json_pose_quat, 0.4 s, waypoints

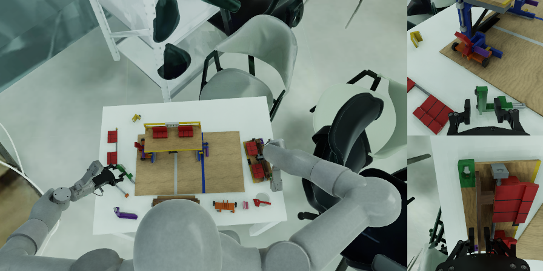R 432 -323 44, 27 -2 -96, -11 99 -5, 15. L 419 302 40, 54 -68 -50, -79 -62 -1, 37. Camera 18 -35 1278, 40 -2 -92, -7 -100 -1
{"right": {"position": [0.432, -0.323, 0.044], "rotation": [0.133, -0.060, 0.989, -0.019], "gripper": 0.015}, "left": {"position": [0.419, 0.302, 0.040], "rotation": [0.216, 0.778, -0.380, 0.450], "gripper": 0.037}}

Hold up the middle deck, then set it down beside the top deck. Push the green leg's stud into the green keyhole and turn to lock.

{"right": {"position": [0.432, -0.323, 0.040], "gripper": 0.014}, "left": {"position": [0.424, 0.297, 0.034], "rotation": [0.215, 0.780, -0.379, 0.449]}}
